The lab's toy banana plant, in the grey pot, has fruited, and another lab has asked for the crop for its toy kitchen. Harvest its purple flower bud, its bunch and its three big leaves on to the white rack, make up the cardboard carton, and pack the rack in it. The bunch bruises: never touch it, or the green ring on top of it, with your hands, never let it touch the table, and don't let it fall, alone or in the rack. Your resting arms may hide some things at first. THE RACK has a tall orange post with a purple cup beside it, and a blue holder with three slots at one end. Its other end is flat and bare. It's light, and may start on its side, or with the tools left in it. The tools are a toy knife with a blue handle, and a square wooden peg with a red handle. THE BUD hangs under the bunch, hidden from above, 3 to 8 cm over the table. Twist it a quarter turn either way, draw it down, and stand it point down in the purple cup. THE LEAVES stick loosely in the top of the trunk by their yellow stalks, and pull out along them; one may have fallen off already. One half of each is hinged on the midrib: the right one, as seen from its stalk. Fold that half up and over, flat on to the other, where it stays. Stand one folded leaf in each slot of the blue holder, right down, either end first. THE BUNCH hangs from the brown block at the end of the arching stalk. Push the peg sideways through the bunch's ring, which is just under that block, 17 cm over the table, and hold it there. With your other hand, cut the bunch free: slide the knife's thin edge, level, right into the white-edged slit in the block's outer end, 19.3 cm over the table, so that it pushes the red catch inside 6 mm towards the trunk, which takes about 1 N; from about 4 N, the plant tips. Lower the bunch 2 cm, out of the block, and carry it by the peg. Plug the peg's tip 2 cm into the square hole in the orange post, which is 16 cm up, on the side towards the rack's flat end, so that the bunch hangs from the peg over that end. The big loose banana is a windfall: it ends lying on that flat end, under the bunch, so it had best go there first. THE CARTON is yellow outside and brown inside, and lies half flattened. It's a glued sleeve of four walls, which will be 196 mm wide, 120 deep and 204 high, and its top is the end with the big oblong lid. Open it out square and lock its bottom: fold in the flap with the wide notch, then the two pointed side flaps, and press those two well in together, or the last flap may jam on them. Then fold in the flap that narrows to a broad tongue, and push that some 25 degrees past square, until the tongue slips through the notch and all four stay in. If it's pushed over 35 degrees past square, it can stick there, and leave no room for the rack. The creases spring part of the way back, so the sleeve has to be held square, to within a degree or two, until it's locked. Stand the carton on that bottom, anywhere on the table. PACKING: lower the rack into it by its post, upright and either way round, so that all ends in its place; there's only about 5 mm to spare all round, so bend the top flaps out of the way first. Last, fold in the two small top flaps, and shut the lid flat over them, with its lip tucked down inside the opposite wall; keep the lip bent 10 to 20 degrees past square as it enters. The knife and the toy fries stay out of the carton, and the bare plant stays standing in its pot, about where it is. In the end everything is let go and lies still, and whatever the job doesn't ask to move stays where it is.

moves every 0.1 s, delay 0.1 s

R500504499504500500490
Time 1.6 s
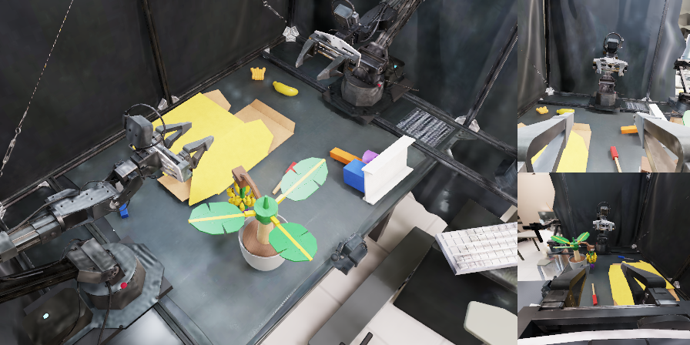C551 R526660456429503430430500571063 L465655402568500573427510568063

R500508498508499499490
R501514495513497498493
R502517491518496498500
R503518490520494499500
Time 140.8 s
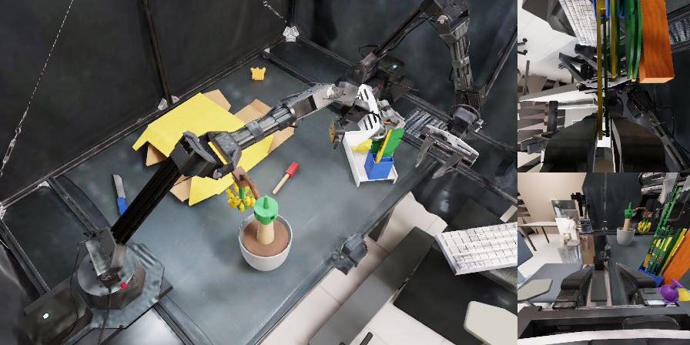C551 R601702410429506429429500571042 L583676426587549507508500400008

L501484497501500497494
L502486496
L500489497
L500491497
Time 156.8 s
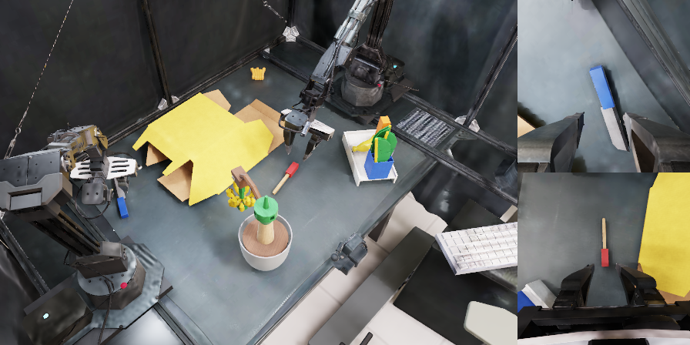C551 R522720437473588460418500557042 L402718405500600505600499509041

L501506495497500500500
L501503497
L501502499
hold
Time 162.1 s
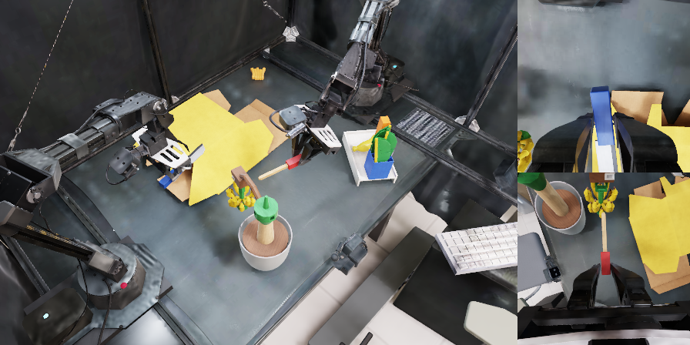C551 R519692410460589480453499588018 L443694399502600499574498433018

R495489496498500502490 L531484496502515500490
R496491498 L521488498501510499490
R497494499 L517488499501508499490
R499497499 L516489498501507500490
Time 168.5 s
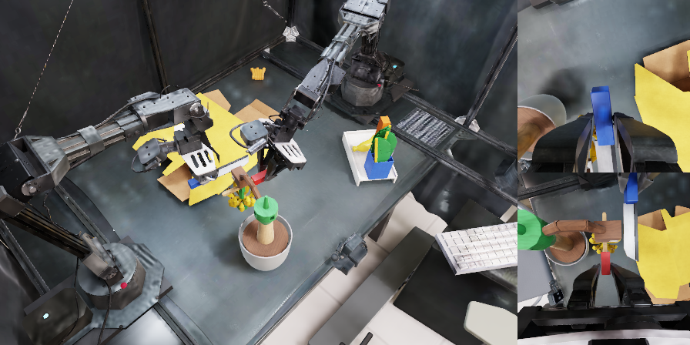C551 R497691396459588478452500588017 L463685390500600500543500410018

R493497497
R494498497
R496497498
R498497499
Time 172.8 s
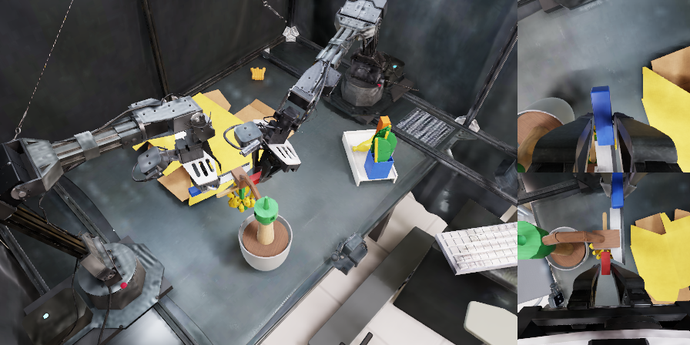C551 R495690395459588477452500588017 L464685385499600500543501410018

R502513500 L493500511
R503514501 L490500515
R502514502 L489500518
R503514501 L489500518
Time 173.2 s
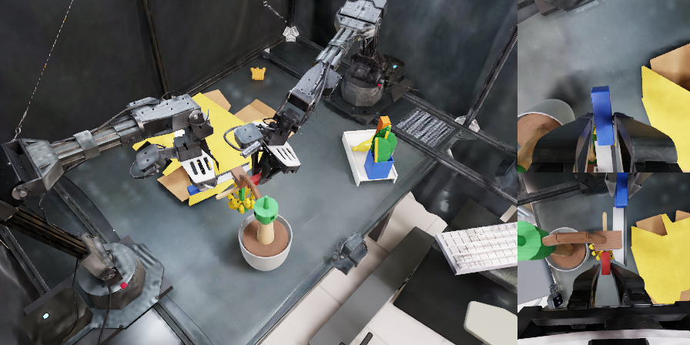C551 R494692395458588476451500587017 L463685386499600499540500408018

R502512501 L492499515
R502512502 L493499514
R503513501 L493500515
R502513502 L493499516
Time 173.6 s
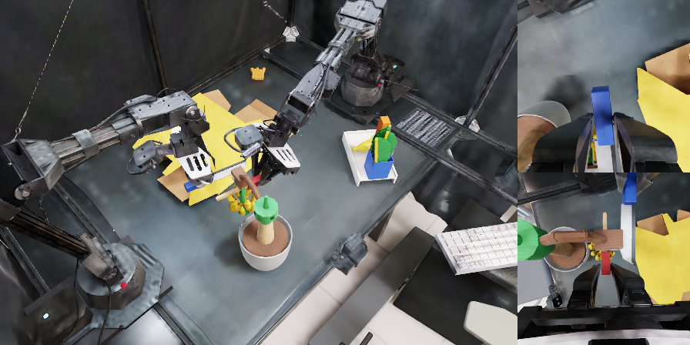C551 R494693395458588476451500587017 L461686388499600499540499408018

R502514501 L492498517
R502514502 L493498517
R503513502 L495498514
R503513501 L496498512
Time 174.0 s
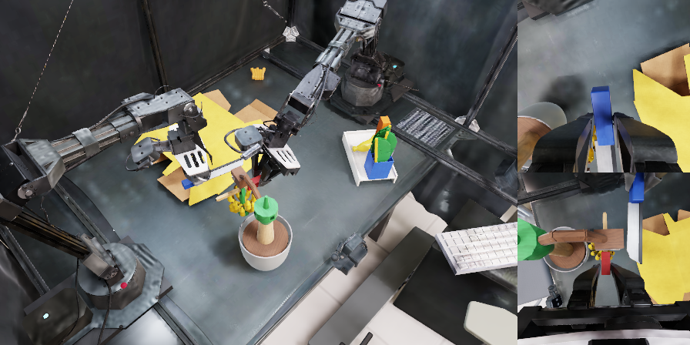C551 R494693394458587476451501587017 L459686390499600499540499408018

R503511501 L497498511
R502511501 L497498510
R502511501 L497498510
R502511501 L497498510
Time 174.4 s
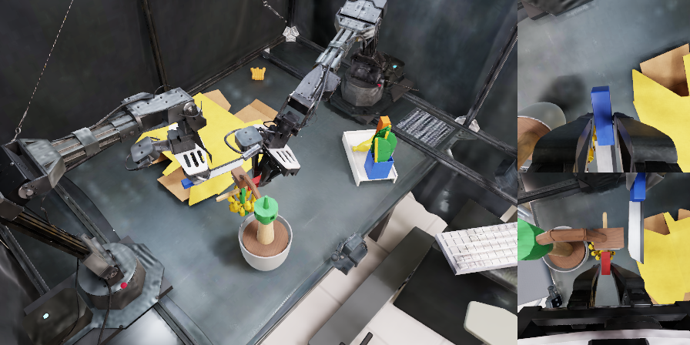C551 R494694395458588476452501588017 L459686390499600499541499409018

R502509501 L498498508
R501507501 L499499505
R500503500 L499499503
hold
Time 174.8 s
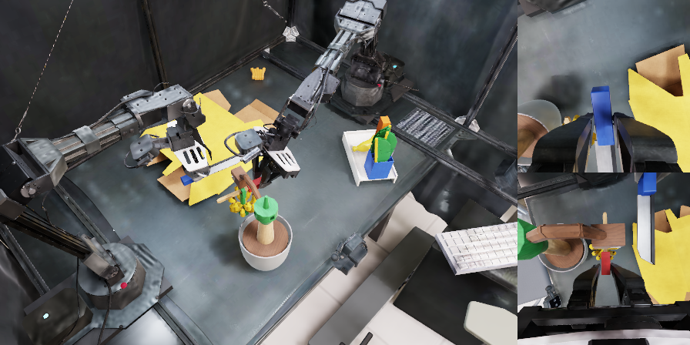C551 R495696395459588477452500588017 L459685392499600499542500409018

hold
hold
hold
R505500509 L490500501
R511500517 L480500501500501501490
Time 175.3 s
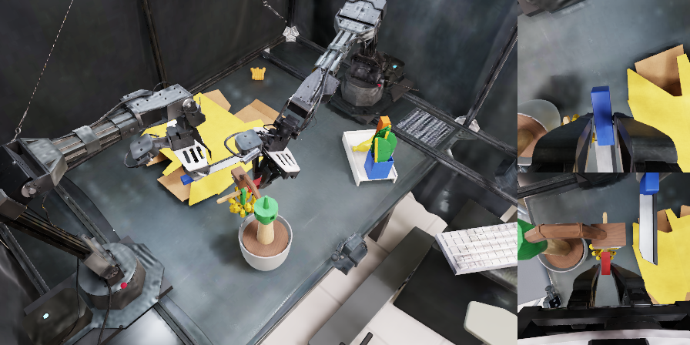C551 R495697395459588478452500588017 L458685393499600500542500409018

R515494523499498500490 L474503500500503501490
R515487524498498501490 L473507498500504501490
R519487528498492501490 L482515496499511501490
R524489531499487501490 L490521495499517501490
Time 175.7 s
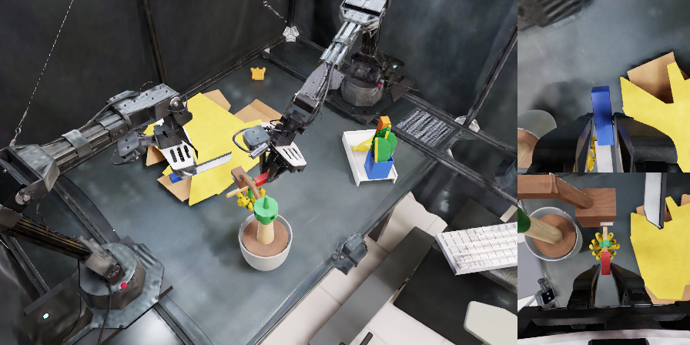C551 R500699403460589478450499587017 L451686394499600500537501407018

R516490522498490501490 L495518495499513501490
R515491524498490501490 L496518495500513500490
R520492527499486501490 L496521494500517501490
R516493523499489501490 L497518495500513501490
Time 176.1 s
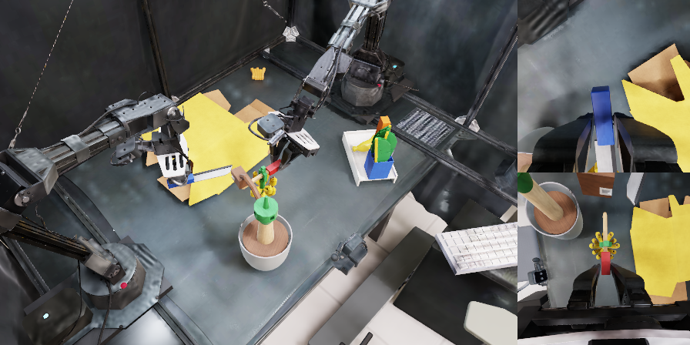C551 R507697411464589472438499578017 L450692393499600500520501402018

R517494524498488500490 L497518495500514500490
R520495527499486500490 L496521494499518501490
R515495523499490500490 L496517494499514501490
R518496523499489500490 L497518493499514501490
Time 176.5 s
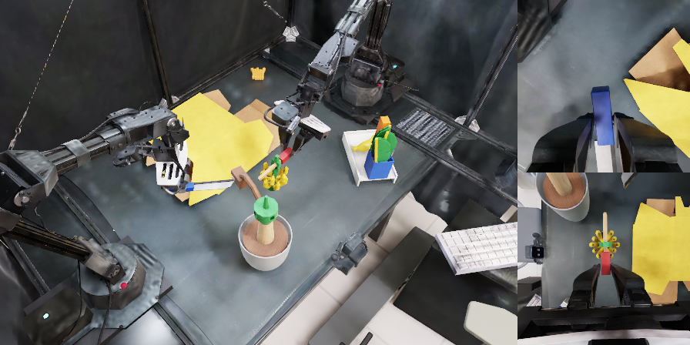C551 R514696420468589466426499567017 L449697393499600501500501400018

R522496527499486500490 L497521493500517501490
R517497522499489499490 L497518494500514501490
R517497523498489499490 L496518493499515501490
R522499527499487499490 L496520492499518501490
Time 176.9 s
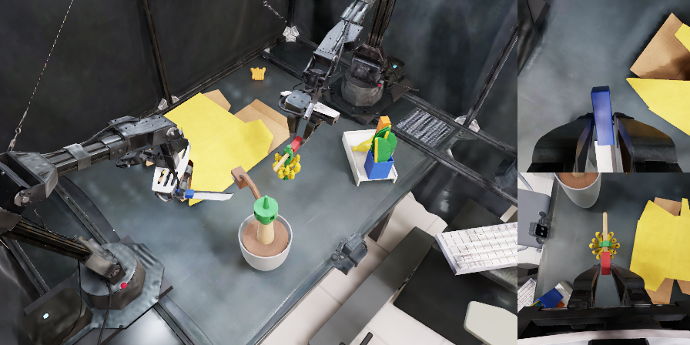C551 R521695428474588461416499554017 L448702392500600502483502402018

R518498522499490499490 L496518492499514501490
R519499523500489499490 L496518492500514501490
R523500527500486499490 L496520491500518502490
R518501522500490498490 L497517492500515502490
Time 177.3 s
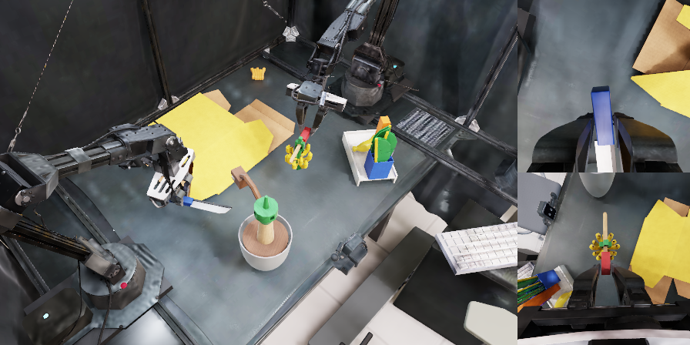C551 R527694436480588457408498540017 L448707391500600502464502407018

R519500523500490498490 L497518492499516502490
R523502527500486498490 L497521490499518502490
R519501522500489498490 L496517491499515501490
R520502523500489498490 L496518490499516501490
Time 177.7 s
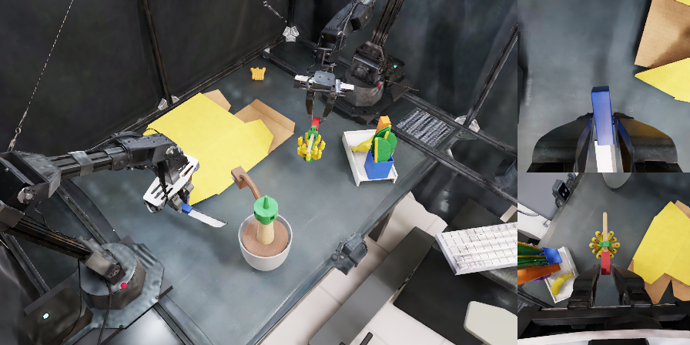C551 R534693445486588454403498525017 L447712390500600502447502415018

R525502526500486498490 L496520489499518502490
R520502521500489498490 L497517490499514502490
R520502522500490497490 L497519491499514501490
R525504526501486496490 L496523490499516501490
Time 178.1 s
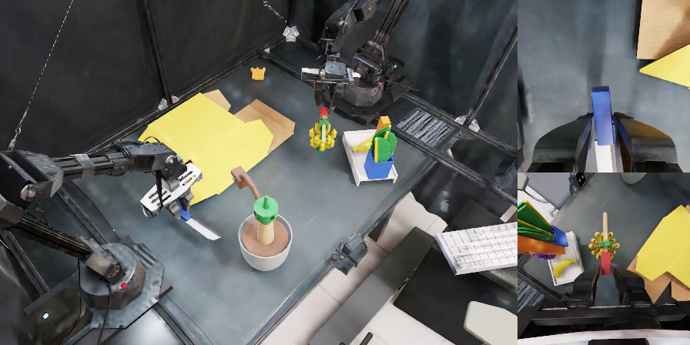C551 R541693453493588453401497510017 L446717388500600502432502426018

R520503520501489497490 L497520491499512501490
R521502522500489497490 L497525492499507501490
R525503525500486497490 L498532493499504501490
R520502520500489496490 L498527494499503501490
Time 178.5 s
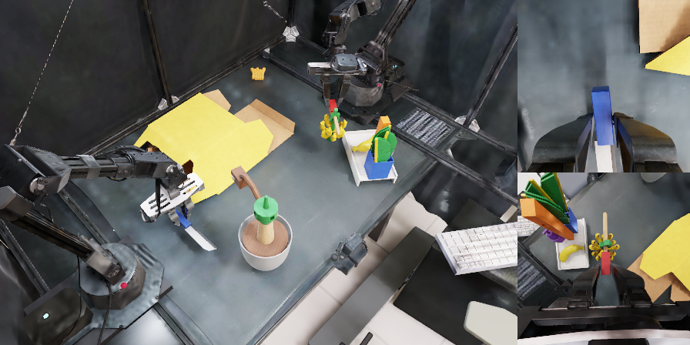C551 R548692461500588453400496493017 L446724387500600502424502435018

R521502521501489496490 L498519494499503501490
R523503522501487496490 L497515493499502502490
R521502520500489496490 L497512494
R520502516500491496490 L498508494
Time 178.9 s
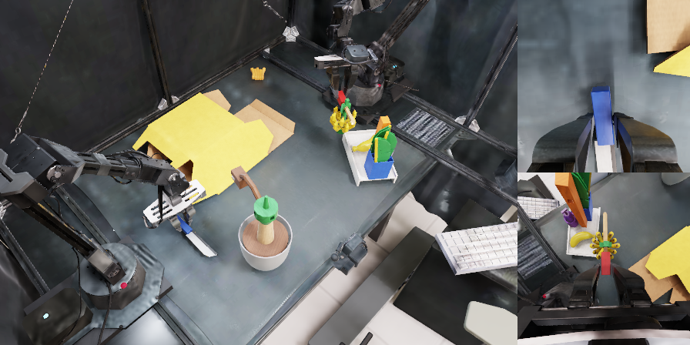C551 R554692469506589454402496478017 L446730387500600502423501436018

R519502513500491495490 L498505493
R517502510500491496490 L498503493
R515502508500493496490 L497503493
R512502501500496495490 L497503493
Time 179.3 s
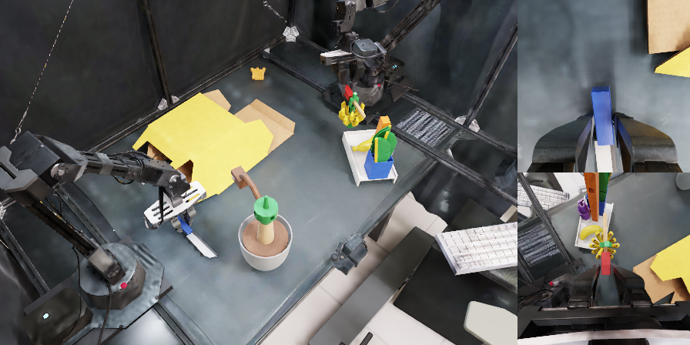C551 R559692475511589456405496468017 L446731387499600502423501436018

R510503496500497495490 L498502495
R508503492499498496490 L499501497
R508503490499498496490
R508502489499499496490
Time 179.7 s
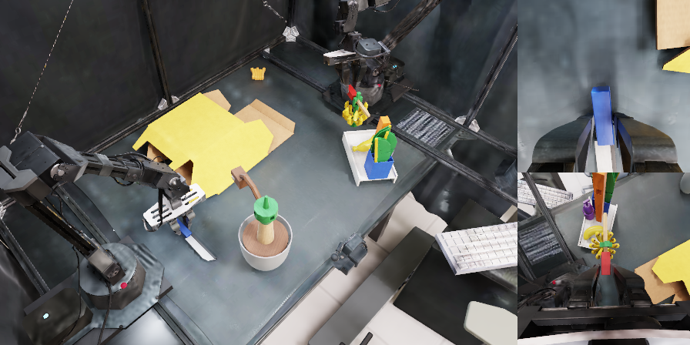C551 R561692474512589456406496466017 L445731386499600501423500437018

R508502491500499496490
R506503494500499496490 L501500500500500499523
R505503496500499496490 L500500500500500499523
R503503497500499496490 L500500500500500500519
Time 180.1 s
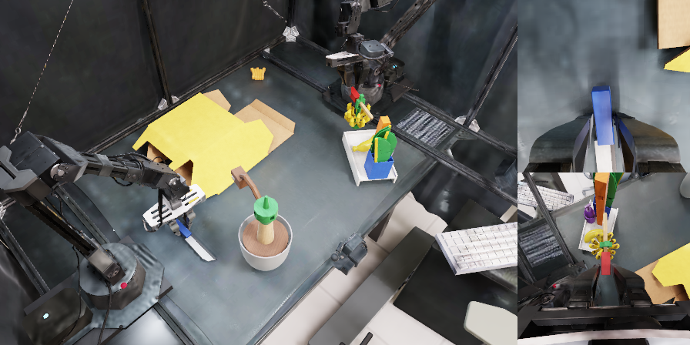C551 R563691472512589455406496465017 L445732386499600501423500436029

R504502498500499496490
R504502497500499496490
R504502498500499496490
R503503498500499496490
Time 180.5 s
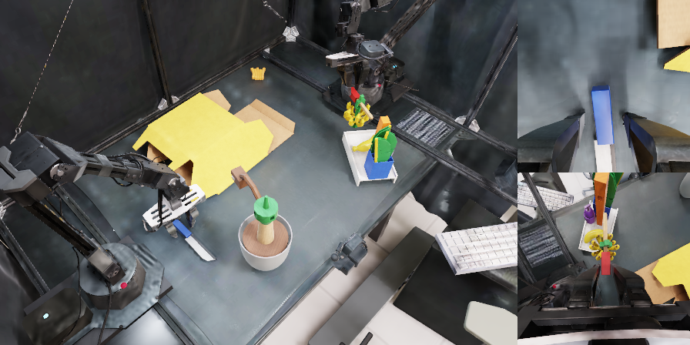C551 R563692472513589455406496465017 L445732386499600502423500437040

R502502499
hold
hold
hold
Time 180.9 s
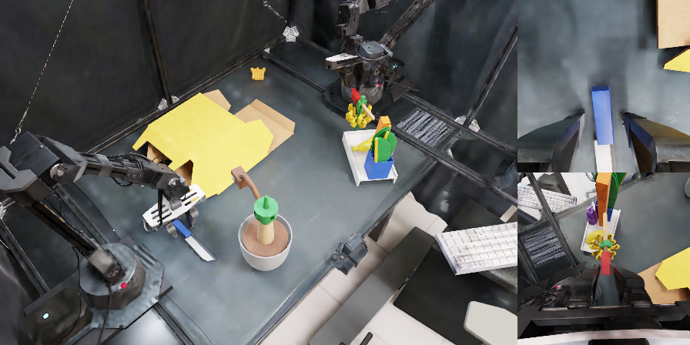C551 R564692472516588455407499464017 L445732386499600502423500437040

hold
hold
L500487500
L500475500
L504467504501502499500
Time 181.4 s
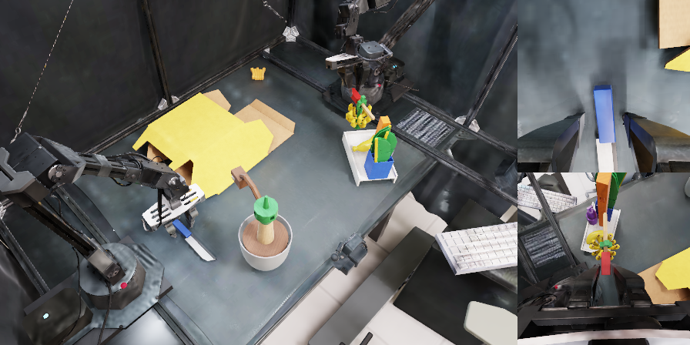C551 R564692472516588455407499464017 L445730385498600501423499436040

L507466508501503498500
L515472518502508496523
L522478527503512494523
L522484530504511494514
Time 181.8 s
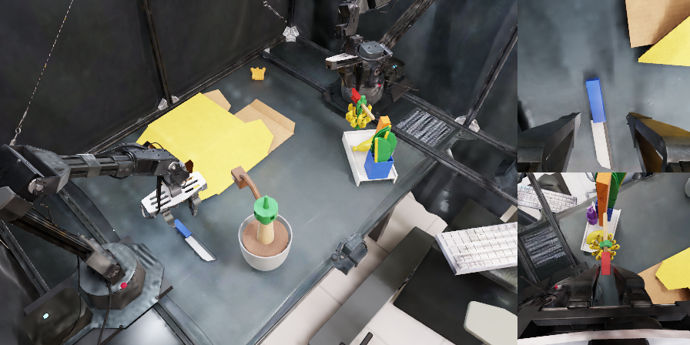C551 R564692472516588455407499464017 L448720389501600502418502443055

L523487531504511494500
L526487532505513494500
L524489529505512495500
L526489529505512495500
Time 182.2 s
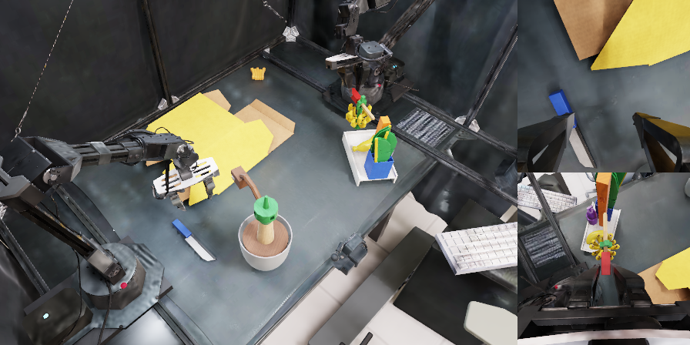C551 R564692472516588455407499464017 L456716398508600505410509457062

L529488531505514494500
L525489527505512495500
L526489526506512495500
L530489527507513494500
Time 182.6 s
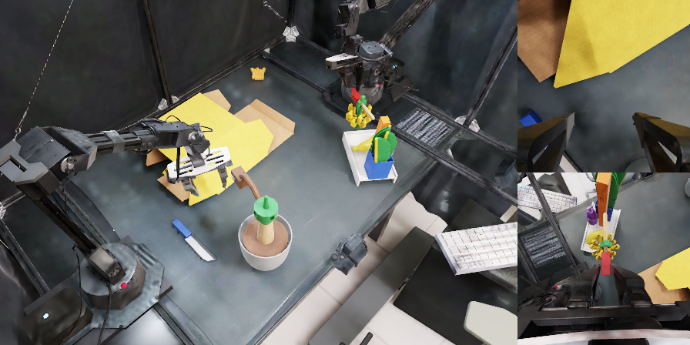C551 R564692472516588455407499464017 L465714406514599508405515474062

L526490523506511495500
L529490522506512495500
L534489522507516494500
L530490518506513495500
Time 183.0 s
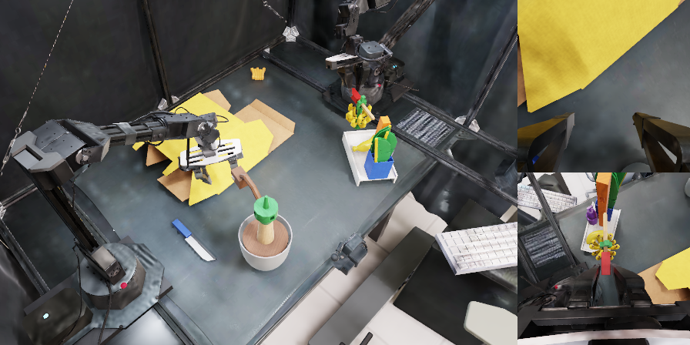C551 R564692472516588455407499464017 L474712414520597511403521490062

L533490517506513495500
L537489518507515495500
L532489515507513495500
L534489514507513495500
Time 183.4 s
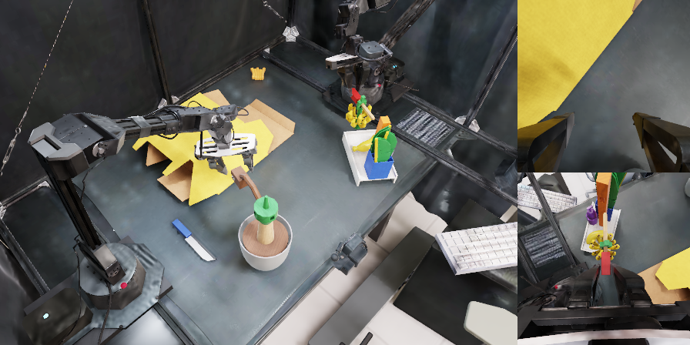C551 R564692472516588455407499464017 L484711419526596512403525508062

L538489515508515494500
L533489513507513495500
L535489512508513494500
L540488512509515494500
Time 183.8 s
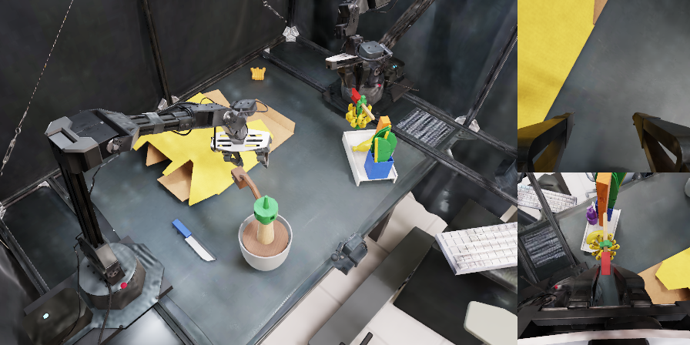C551 R564692472516588455407499464017 L494710423531594514407527525062

L535489510507513495500
L537489507507513495500
L541487508509515494500
L535488507508512494500
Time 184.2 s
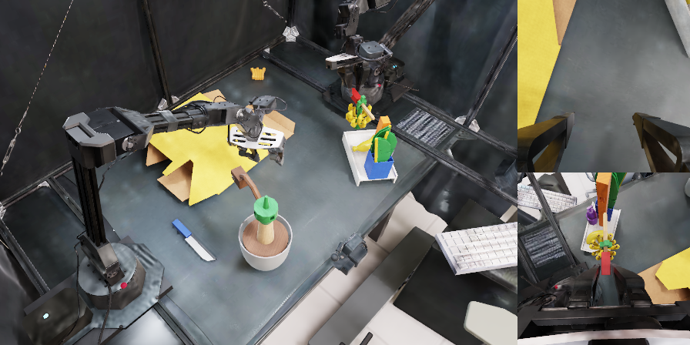C551 R564692472516588455407499464017 L505709426537592514414528542062

L538487506508513494500
L542487506509515493500
L536488505508512494500
L537487503508512494500
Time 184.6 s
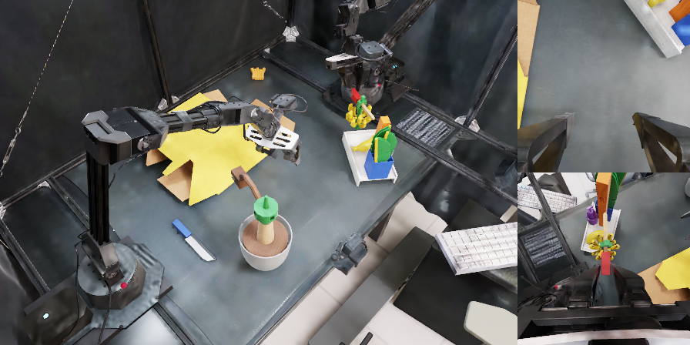C551 R564692472516588455407499464017 L517709427543589514424528558062

L542487503509514493500
L536487503508512494500
L538487501509513493500
L542486502510515493500
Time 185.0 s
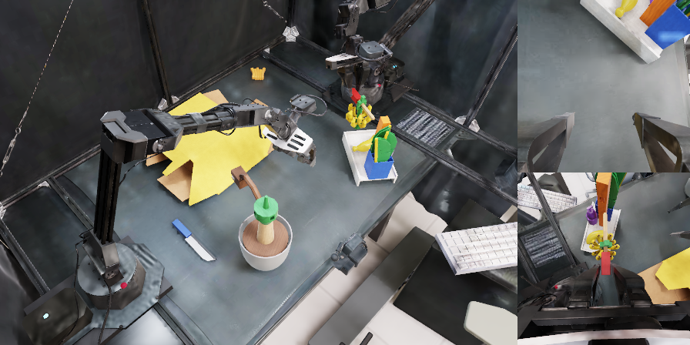C551 R564692472516588455407499464017 L528710427549586513435526572062

L535486501508511493500
L537486499509512493500
L542486499510514492500
L534485500508511493500
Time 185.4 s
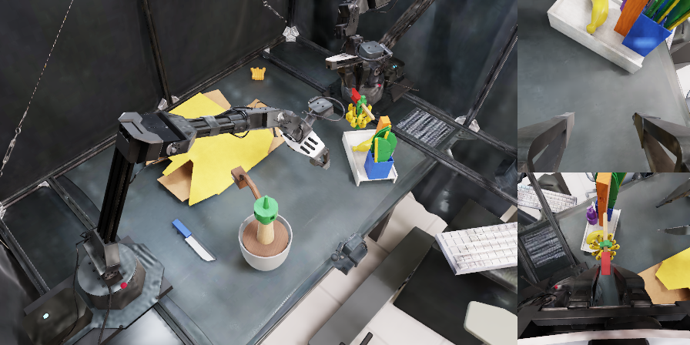C551 R564692472516588455407499464017 L539711427555583512449522583062

L537485498509512493500
L539485500511514492500
L532484500509511493500
L530483500508510493500
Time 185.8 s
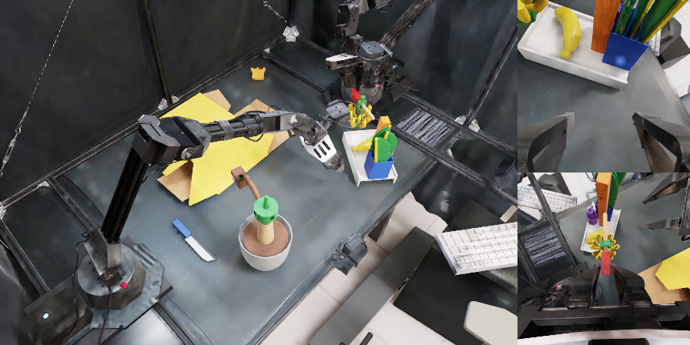C551 R564692472516588455407499464017 L549712427560579510464515592062

L529483501508510492500
L528483502509509492500
L522482501507506493500
L520482500506506494500
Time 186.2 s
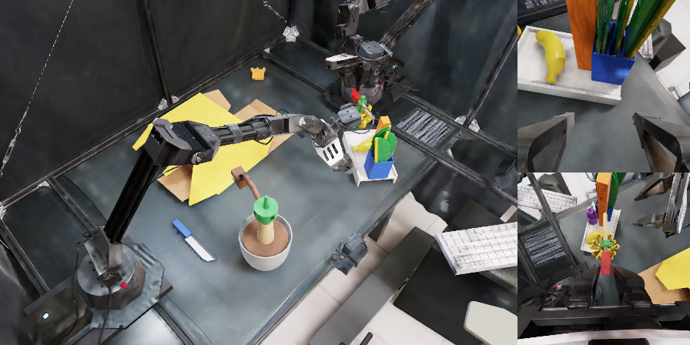C551 R564692472516588455407499464017 L557713427565576509476509597062

L518481502506506494500
L516481503505505494500
L515481502505504494500
L516480501505504494500
